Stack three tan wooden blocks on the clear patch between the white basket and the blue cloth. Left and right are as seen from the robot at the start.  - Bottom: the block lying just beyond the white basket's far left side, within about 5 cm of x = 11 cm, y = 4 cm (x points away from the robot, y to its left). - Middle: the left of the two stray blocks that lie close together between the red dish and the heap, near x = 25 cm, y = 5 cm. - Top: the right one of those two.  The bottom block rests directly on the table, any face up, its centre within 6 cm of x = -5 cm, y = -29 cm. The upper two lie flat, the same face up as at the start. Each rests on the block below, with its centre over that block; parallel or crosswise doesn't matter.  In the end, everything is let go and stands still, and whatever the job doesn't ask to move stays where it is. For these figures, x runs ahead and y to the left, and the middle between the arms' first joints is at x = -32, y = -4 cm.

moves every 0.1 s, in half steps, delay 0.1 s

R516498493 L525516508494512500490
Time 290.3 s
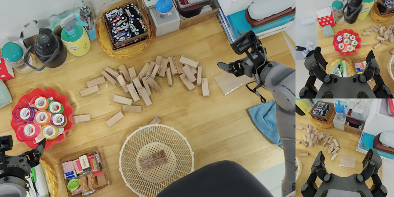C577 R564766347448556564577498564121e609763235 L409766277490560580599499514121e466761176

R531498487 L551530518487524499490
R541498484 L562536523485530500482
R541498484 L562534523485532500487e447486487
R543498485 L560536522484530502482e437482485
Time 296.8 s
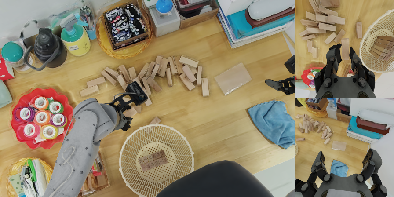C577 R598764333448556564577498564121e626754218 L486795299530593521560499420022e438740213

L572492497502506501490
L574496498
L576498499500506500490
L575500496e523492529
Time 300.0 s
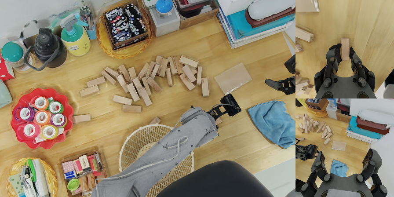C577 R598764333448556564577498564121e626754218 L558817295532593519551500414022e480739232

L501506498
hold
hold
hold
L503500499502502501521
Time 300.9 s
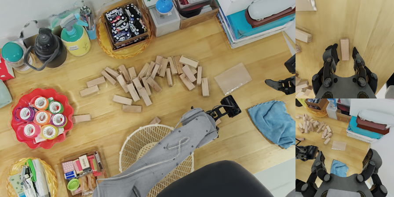C577 R598764333448556564577498564121e626754218 L558818295532593519550500413041e481739232

hold
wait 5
L493464501500490500500
L484430502500480500500
L473424508501478498505
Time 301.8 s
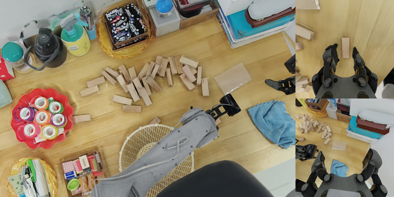C577 R598764333448556564577498564121e626754218 L557814295530593520554500416041e479739232

L461438512501476498505
L445458514500474500509
L438468514500474500507
L431482515500472500510
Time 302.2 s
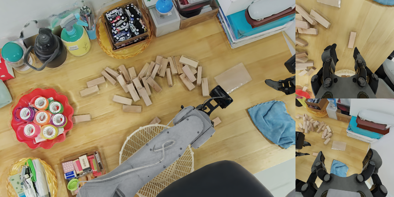C577 R598764333448556564577498564121e626754218 L548802298527593525569500427049e470739231

L429490516502474501507
L427500516502474501511
L427502516500474500508
L428502514498474499511
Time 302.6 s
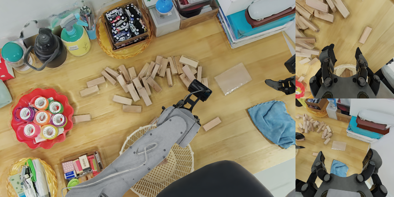C577 R598764333448556564577498564121e626754218 L534800301521593531581500442061e462740228

L427500516500474500507
L428502514500476500509
L428502514500476500506
L426502513499474502508e467492491
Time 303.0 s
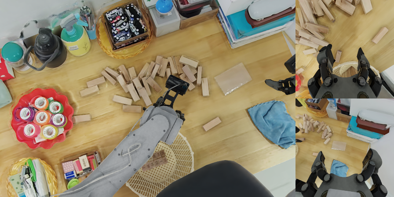C577 R598764333448556564577498564121e626754218 L517800305515593534591500460073e455741225

L428502514499474502505e469492492
L426500517500476500506
L429500516500474500500
L427500516500474500505
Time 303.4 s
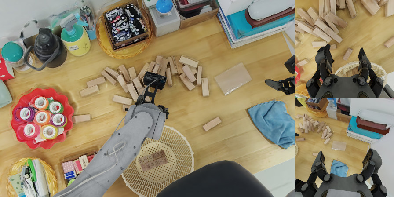C577 R598764333448556564577498564121e626754218 L504800308509593536597500475079e450740223

L428502514500476500500
L423504514500474500500
L426504513500474500500
L428502514498474499500
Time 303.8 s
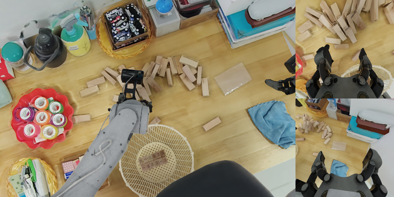C577 R598764333448556564577498564121e626754218 L488800312502593538600500495083e446739221

L428502514498474499500
L425502515499474502500
L424502517499474502500
L424504517500474500500
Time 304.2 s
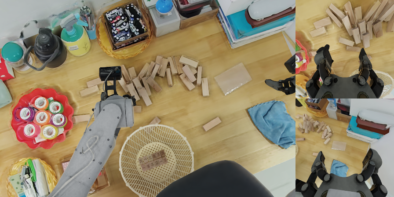C577 R598764333448556564577498564121e626754218 L473801315495593537599500513083e443739220

L425504515500474500500
L428512514500476500500
L436514513500480500500
L456512508500486500500
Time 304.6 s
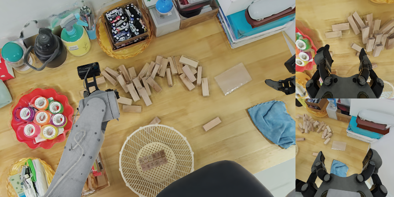C577 R598764333448556564577498564121e626754218 L459803319489593535596500529083e443738220

L467510506500490500500
L472512506500490500500
L472514506500492500500
L483508504
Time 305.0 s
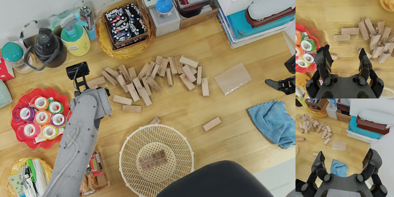C577 R598764333448556564577498564121e626754218 L453805320487593535594500535083e443738221

L486508503500496500500
L486508503
L487510501498496499500
L488510502
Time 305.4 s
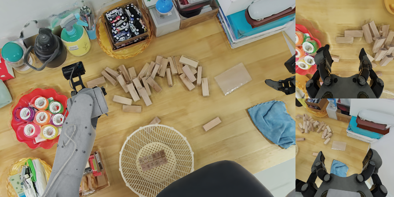C577 R598764333448556564577498564121e626754218 L450806321486593535593500537083e443738221

L493506501
L491506501
L490508503500498500500
L491506501
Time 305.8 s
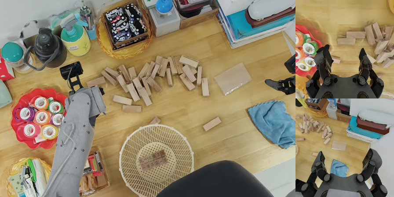C577 R598764333448556564577498564121e626754218 L448808321486593534592500538083e444737222

hold
hold
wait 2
L505520509500502500500
L510540519500506500500
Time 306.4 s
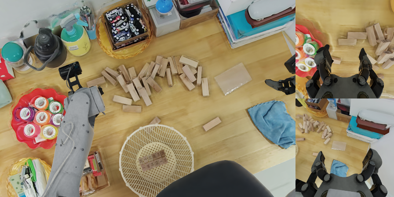C577 R598764333448556564577498564121e626754218 L448809322486593534592500538083e445737222

L508546516
L499540513
L497528507
L498516506
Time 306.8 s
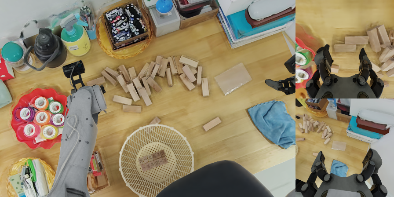C577 R598764333448556564577498564121e626754218 L449817325487593535593500536083e450737226

L498506504500498500472
L500502500500498500472
L500500500499500502481
L500502500499500502488
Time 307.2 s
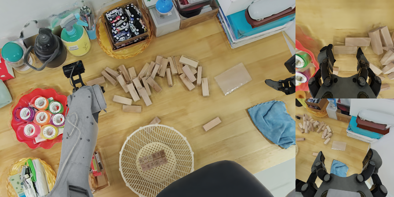C577 R598764333448556564577498564121e626754218 L448818325487593534593500537067e452737228

L500500500500500500488
L501500498500500500488
L502486496
L502472494
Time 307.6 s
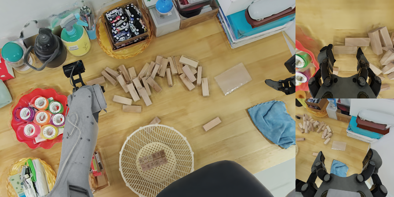C577 R598764333448556564577498564121e626754218 L449817325487593534593500537067e450736227

L500450496
L500434494
L500456500
L501484503
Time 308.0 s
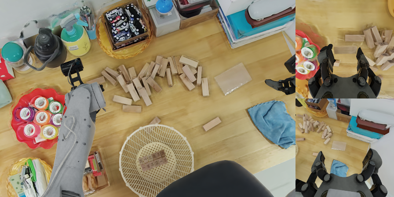C577 R598764333448556564577498564121e626754218 L449808324487593534593500537067e446736225

hold
hold
L499502497
L499502497
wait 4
L523486492500512500490
L548470487500524500490
L566468486502530501490
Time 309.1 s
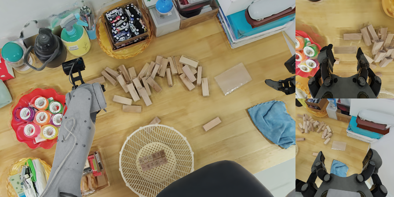C577 R598764333448556564577498564121e626754218 L452805323488593535595500532067e445736224

L569476485502528501490
L570488481500528500490
L570492481500526500490
L570496481500526500490
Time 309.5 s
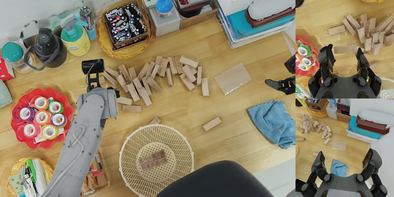C577 R598764333448556564577498564121e626754218 L467801319496593537599500510067e443737222

L572498482500526500490
L572500482500524500490
L577500481500524500490
L577500481500526500490
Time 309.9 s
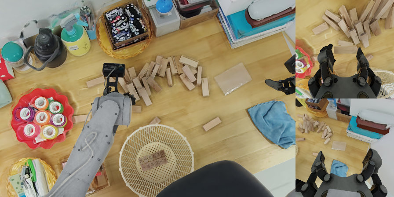C577 R598764333448556564577498564121e626754218 L480801316501593537600501495067e444738221

L575500481500526500490
L572500482500524500490
L575500481501524498490
L577498481501526498490
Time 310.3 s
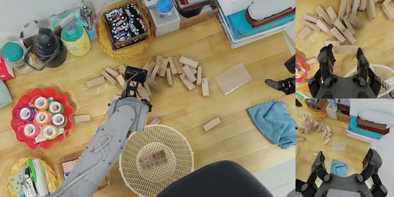C577 R598764333448556564577498564121e626754218 L494801312508593536597501477067e447739223

L575498481500526500490
L574498483500524500490
L573498484500524500490
L574498483500524500490
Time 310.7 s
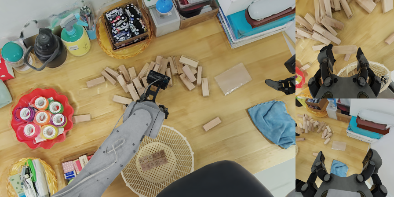C577 R598764333448556564577498564121e626754218 L509801308514593534592500461067e451739224

L572498482500524500490
L572498482500526500490
L571498484500524500490
L571498484500524500490
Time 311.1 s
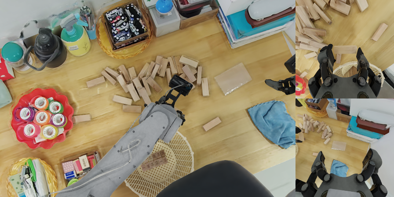C577 R598764333448556564577498564121e626754218 L524801304520593531584500445067e457739227

L572498482502524501490
L572498482503524499490
L574498483501526498490
L571504484500524500490
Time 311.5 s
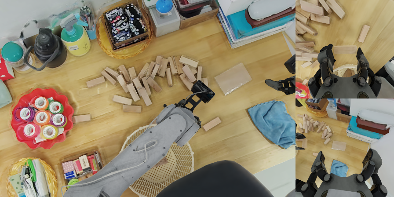C577 R598764333448556564577498564121e626754218 L538801300525593527573500431067e463739230

L571506484500524500490
L565518483500524500490
L554524490500522500490
L536522491500516500490
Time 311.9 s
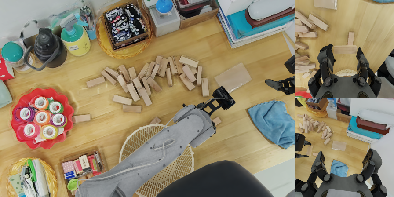C577 R598764333448556564577498564121e626754218 L552803297530593522559500420067e471738233

L524522495500510500490
L517526496500508500490
L513524494500506500490
L508516497
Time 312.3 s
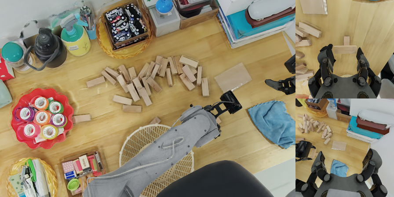C577 R598764333448556564577498564121e626754218 L556808296531593520553500415067e476737233

L505512498500504500490
L504512500
L504514500
L504514500500504500490
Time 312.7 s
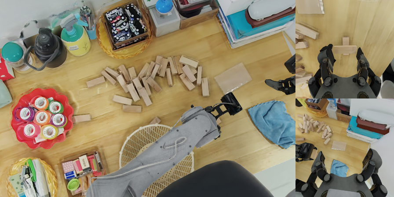C577 R598764333448556564577498564121e626754218 L557812295531593520552501414067e478738233

L503508499
L503508499
L504510500
L503508499
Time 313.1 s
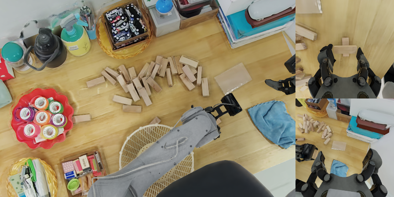C577 R598764333448556564577498564121e626754218 L557813295532593519551501414067e478738233

hold
hold
hold
L502500501500502500518
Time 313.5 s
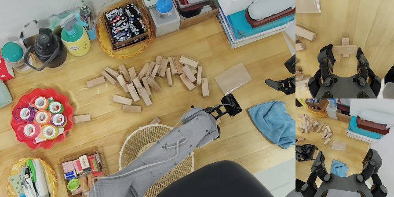C577 R598764333448556564577498564121e626754218 L557814295532593519550501414067e479738233

L502500501500502500518
L502498501500500500514
hold
hold
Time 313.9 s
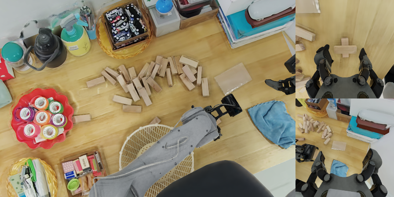C577 R598764333448556564577498564121e626754218 L558814295532593519550500413083e479738233

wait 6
L488466504501488498500
L475434509501476498500
L461436517501472498500
L449454520501472498500
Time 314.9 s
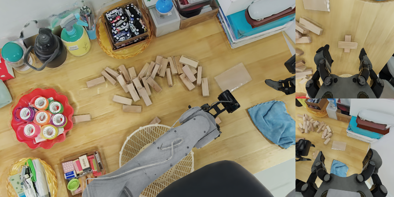C577 R598764333448556564577498564121e626754218 L554806296529593522560500420083e474738233

L437474522501472498500
L432484524501472498500
L430494523501474498500
L430498523502474501500
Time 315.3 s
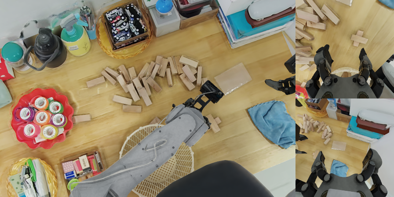C577 R598764333448556564577498564121e626754218 L542801301525592529575500434083e466739231

L428502523502474501500
L431502522501474498500
L428504523501474498500
L428502523502474501500
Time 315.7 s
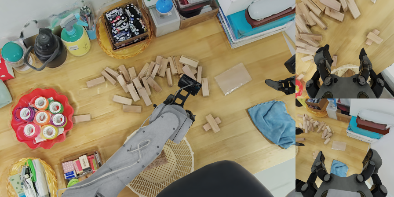C577 R598764333448556564577498564121e626754218 L526800306519592534587500451083e459740228

L428502523502474501500
L430502523501476498500
L428502523501474498500
L428502523502474501500
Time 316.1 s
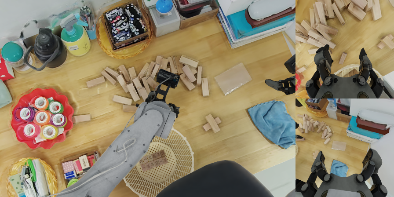C577 R598764333448556564577498564121e626754218 L512800311513592538595500468083e454740226

L428502523502474501500
L427502525502474501500
L426504524500474500500
L426504522500474500500
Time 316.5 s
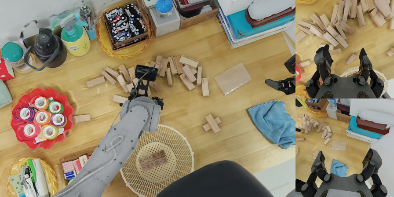C577 R598764333448556564577498564121e626754218 L499800316506591540599500484083e451740224

L426502524502474501500
L427502525502474501500
L426502524502474501500
L426502524502474501500
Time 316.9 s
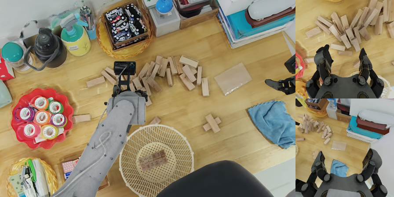C577 R598764333448556564577498564121e626754218 L485800320499591542600500503083e449739224

L426504524502474501500
L427508525500474500500
L431514522500478500500
L440514519502482501500
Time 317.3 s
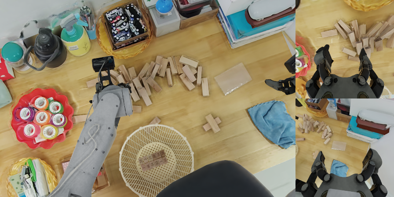C577 R598764333448556564577498564121e626754218 L470802325491591541598500521083e449738225

L458512513502486501500
L468512511500490500500
L470514510500492500500
L473514508500492500500
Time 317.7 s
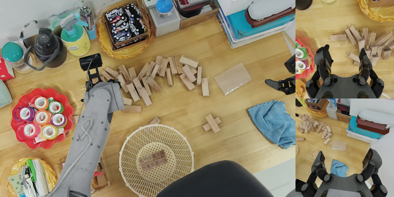C577 R598764333448556564577498564121e626754218 L462804328487590541595500530083e450737226

L485510505
L488508504
L487508506500498500500
L485510505
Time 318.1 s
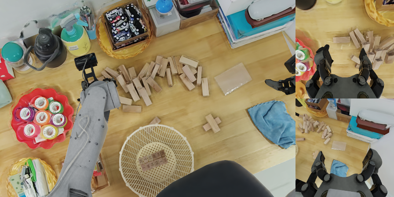C577 R598764333448556564577498564121e626754218 L459806329486590541595500533083e451737227

L490508504502498501500
L491506501
L491508501
L488512502500498500500
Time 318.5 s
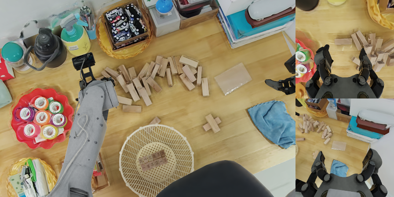C577 R598764333448556564577498564121e626754218 L457807330485590541594500534083e451737227

L493508501
hold
hold
hold
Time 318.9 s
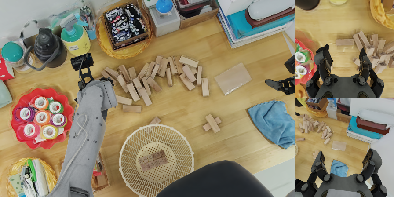C577 R598764333448556564577498564121e626754218 L456808330485590541594500534083e452737227

hold
L493520495
L489540489
L490550492
L494546504
L497528514
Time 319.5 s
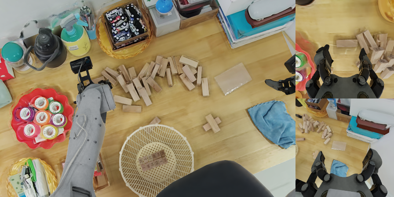C577 R598764333448556564577498564121e626754218 L454815330485590541594500534083e453738227

L494516515
L496506509500500500471
L497502501498500499471
L498500499498500499480
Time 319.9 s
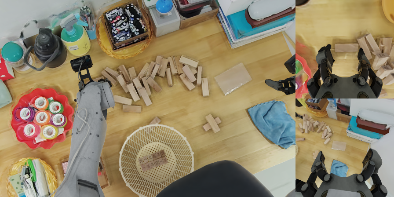C577 R598764333448556564577498564121e626754218 L453818332485590541594500534070e457736231

L500500500500500500489
L500500500500500500489
L501502498500500500489
L502486496
L502472494
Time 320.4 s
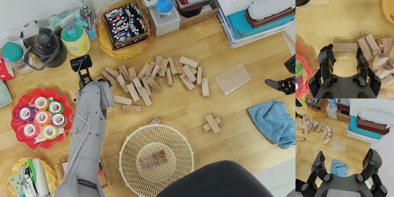C577 R598764333448556564577498564121e626754218 L454817332485590541594500534066e456736230

L500450496
L500436494
L498456499
L497484501
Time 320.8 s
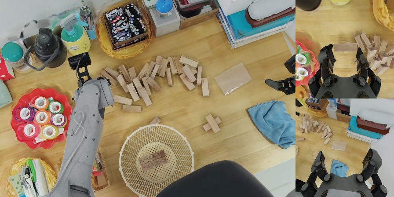C577 R598764333448556564577498564121e626754218 L454808331486590541594500534066e452736228

L497502497
hold
L499502497
hold
L499502497
L499504497
L499502497
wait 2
L523486490499512502490
L546470482499524502490
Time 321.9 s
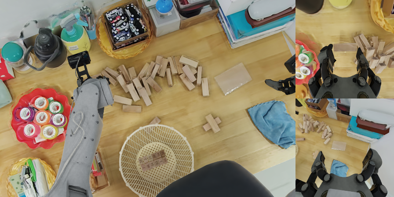C577 R598764333448556564577498564121e626754218 L454806331486590541594500533066e450736228

L562470480500530500490
L564480476500528500490
L567490473500526500490
L569494474500526500490
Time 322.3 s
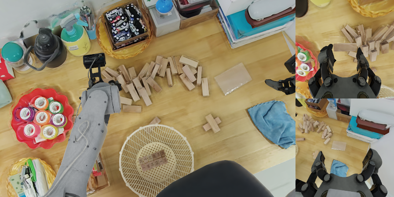C577 R598764333448556564577498564121e626754218 L468801326495590543599500512066e447737224

L569498474500526500490
L569500474500526500490
L569502474500526500490
L569502474500526500490
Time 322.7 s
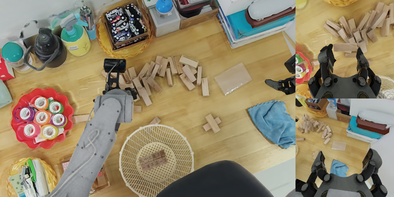C577 R598764333448556564577498564121e626754218 L481800322502590543600500496066e447739222

L569502474500524500490
L571500473500524500490e516514493
L573500474500526500490e519514497
L573500474501524498490
